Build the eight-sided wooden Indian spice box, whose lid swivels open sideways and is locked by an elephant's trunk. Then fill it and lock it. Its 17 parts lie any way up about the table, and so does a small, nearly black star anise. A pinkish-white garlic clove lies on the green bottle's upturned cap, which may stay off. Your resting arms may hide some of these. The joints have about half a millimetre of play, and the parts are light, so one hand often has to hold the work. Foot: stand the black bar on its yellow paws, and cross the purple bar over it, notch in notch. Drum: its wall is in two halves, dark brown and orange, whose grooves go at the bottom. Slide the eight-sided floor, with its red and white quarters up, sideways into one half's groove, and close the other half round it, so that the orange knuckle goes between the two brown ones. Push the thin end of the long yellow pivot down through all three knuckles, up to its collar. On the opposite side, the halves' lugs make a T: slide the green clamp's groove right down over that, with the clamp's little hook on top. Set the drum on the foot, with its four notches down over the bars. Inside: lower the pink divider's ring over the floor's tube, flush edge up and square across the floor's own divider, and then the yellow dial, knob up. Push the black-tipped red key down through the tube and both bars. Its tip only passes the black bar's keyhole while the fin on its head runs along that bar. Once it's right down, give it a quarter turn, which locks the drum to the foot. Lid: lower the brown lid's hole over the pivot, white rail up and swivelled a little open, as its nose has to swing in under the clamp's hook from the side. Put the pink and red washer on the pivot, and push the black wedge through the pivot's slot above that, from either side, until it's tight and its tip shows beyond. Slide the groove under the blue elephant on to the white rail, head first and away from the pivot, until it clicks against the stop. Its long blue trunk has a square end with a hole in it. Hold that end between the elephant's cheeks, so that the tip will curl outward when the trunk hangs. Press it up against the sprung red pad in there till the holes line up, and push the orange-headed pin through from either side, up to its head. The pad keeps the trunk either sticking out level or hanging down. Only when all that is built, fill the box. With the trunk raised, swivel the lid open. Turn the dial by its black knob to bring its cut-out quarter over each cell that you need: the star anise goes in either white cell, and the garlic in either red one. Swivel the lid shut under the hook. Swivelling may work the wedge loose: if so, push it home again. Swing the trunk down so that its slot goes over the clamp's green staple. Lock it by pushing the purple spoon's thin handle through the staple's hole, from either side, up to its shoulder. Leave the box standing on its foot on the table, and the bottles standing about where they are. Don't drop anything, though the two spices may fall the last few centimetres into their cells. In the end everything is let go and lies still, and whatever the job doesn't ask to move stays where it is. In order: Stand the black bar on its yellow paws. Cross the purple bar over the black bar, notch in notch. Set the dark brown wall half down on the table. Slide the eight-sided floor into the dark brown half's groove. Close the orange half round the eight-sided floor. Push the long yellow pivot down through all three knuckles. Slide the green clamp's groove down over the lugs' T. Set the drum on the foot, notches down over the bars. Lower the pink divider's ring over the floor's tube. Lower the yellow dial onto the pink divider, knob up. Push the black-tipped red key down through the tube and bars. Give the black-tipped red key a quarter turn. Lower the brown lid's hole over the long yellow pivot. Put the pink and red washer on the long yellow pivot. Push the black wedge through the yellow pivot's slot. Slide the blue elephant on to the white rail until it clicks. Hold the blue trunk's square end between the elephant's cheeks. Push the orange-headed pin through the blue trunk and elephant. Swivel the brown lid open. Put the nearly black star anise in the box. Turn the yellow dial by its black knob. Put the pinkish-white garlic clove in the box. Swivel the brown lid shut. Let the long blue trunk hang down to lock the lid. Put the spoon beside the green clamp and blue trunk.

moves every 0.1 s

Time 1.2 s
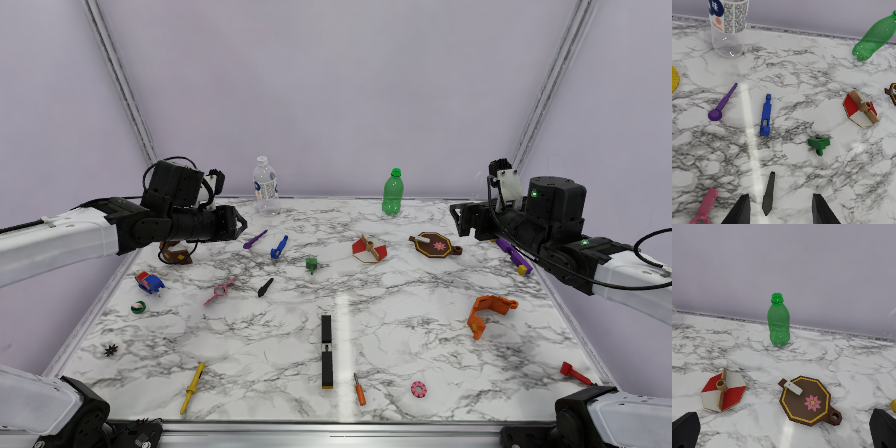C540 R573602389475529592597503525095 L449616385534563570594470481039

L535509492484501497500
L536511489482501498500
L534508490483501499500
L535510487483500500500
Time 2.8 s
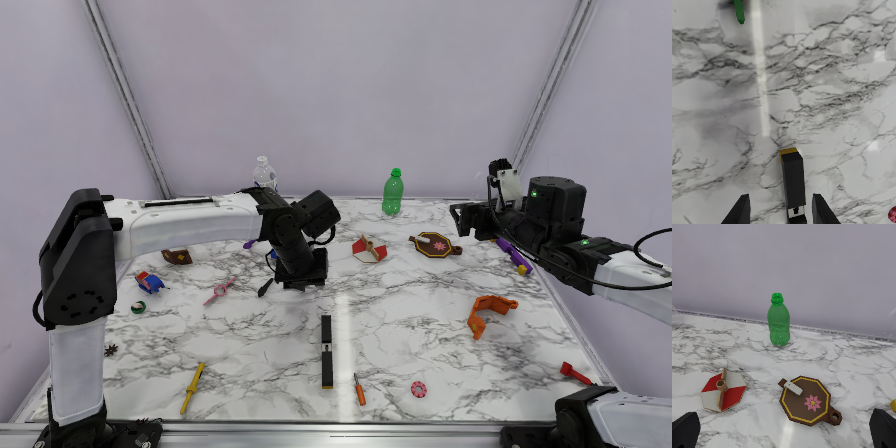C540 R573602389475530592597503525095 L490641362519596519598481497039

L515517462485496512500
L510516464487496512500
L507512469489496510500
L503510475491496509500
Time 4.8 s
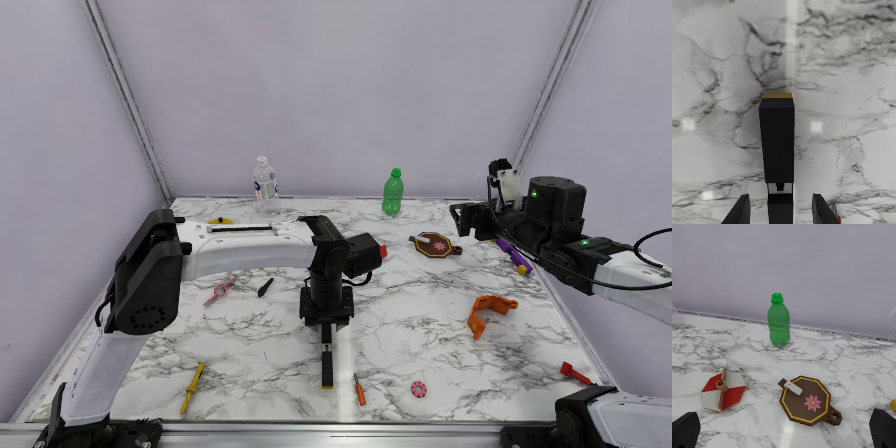C540 R573602389475530592597503525095 L497652346500600502600500504039

hold
hold
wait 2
L500508503
L499515505500499500500
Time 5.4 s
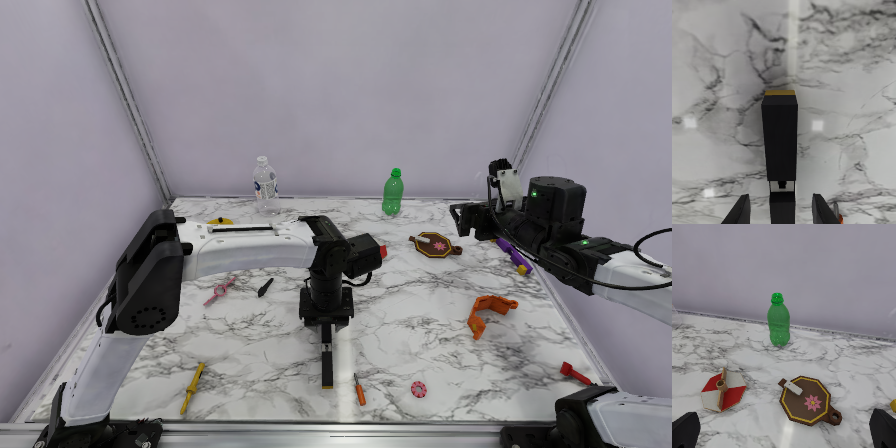C540 R573602389475530592597503525095 L497652345500600501600500504039

L499520506
L498522504
L496523502
L496520502
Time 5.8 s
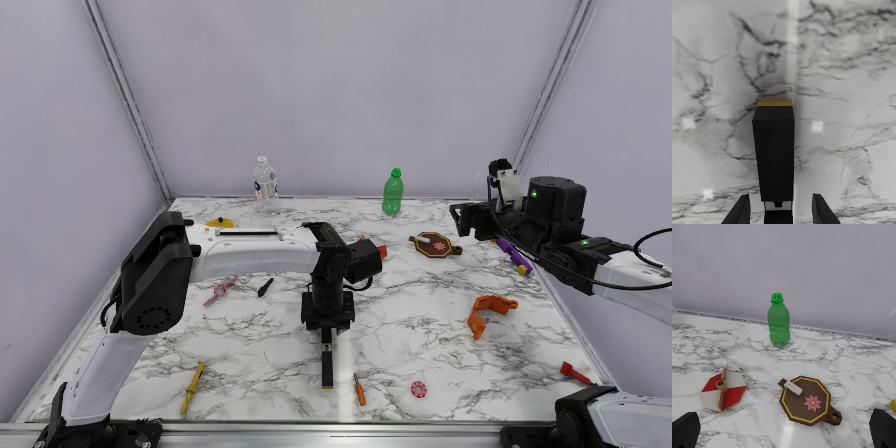C540 R573602389475530592597503525095 L497656346499600501600501504039

L497518502
L497517502
L496517502
L495518501
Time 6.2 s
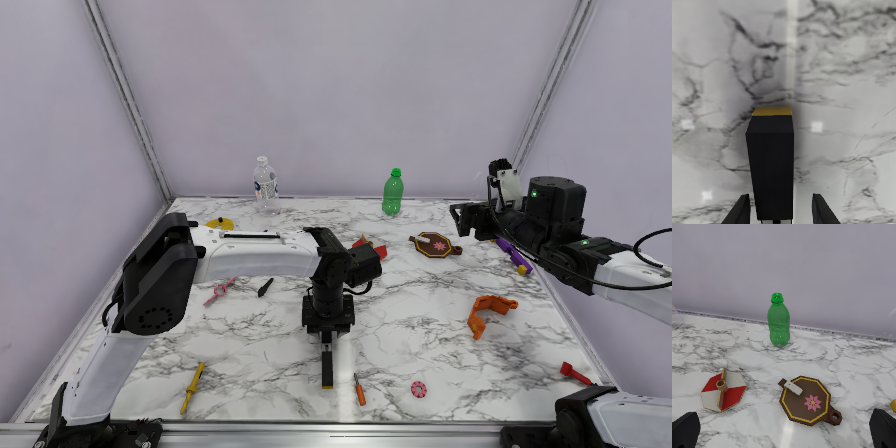C540 R573602389475530592597503525095 L498659346500600501600500504039

L495516501
L496513501
L496510501
L495508501
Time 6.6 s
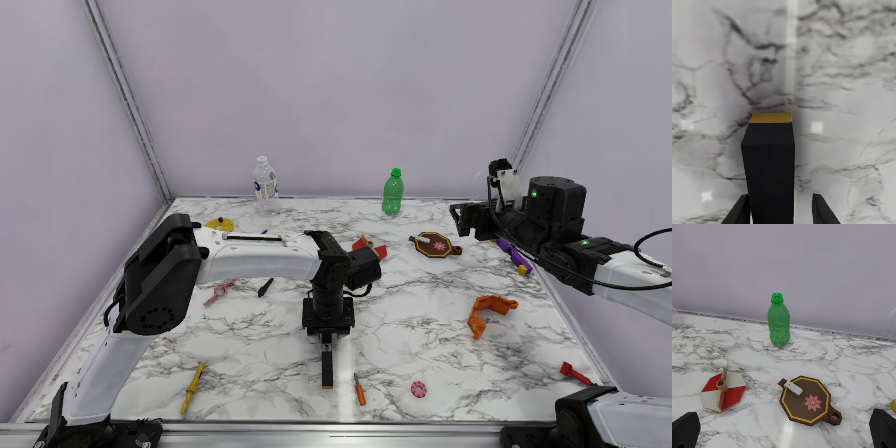C540 R573602389475530592597503525095 L498661346500600501600500504039

L495508501
L495508501
L495506501
L497504502
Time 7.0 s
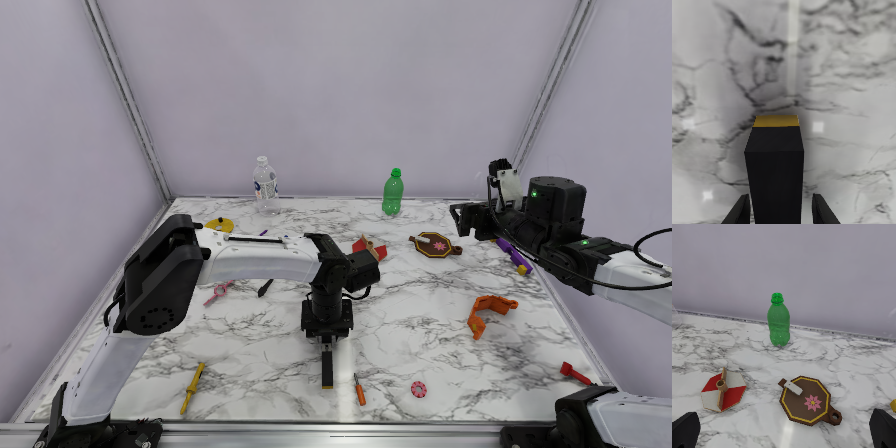C540 R573602389475530592597503525095 L497662346499600501600501504039

L498502502
L499500502
L499500502
L498499502
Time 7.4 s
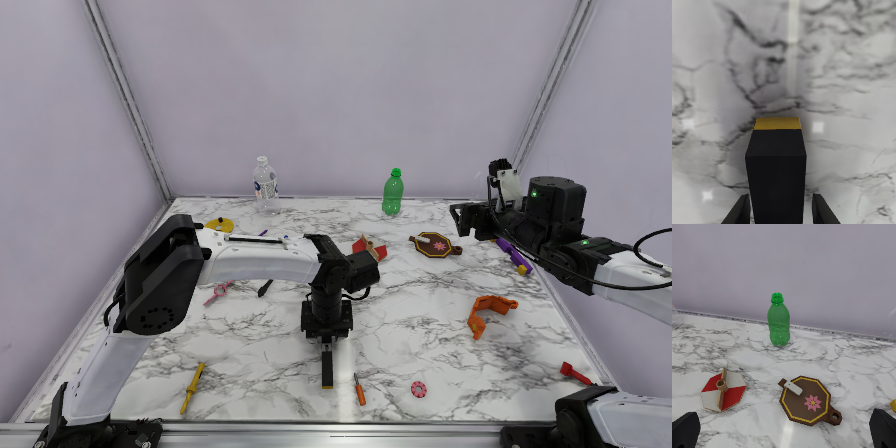C540 R573602389475530592597503525095 L497663346499600501600501504039

L499499502
L499499501
hold
hold
hold
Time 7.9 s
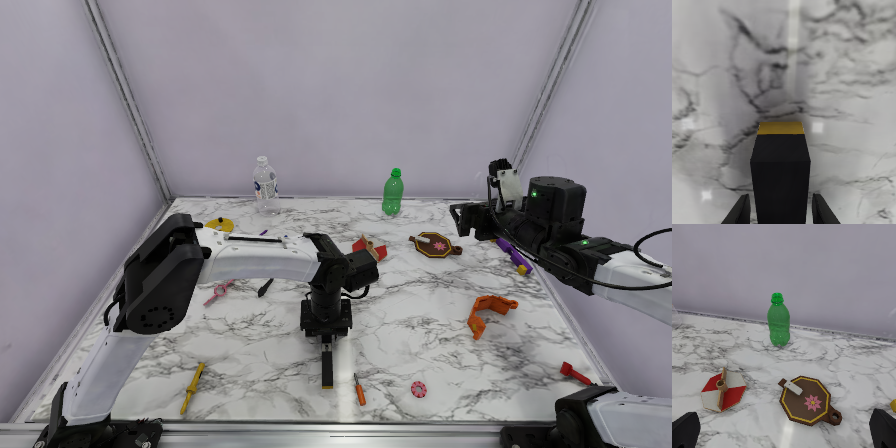C540 R573602389475530592597503525095 L497663346499600501600501504039

L500500499500500500474
L500500499500500500474
L500500499500500500484
L500500499500500500491
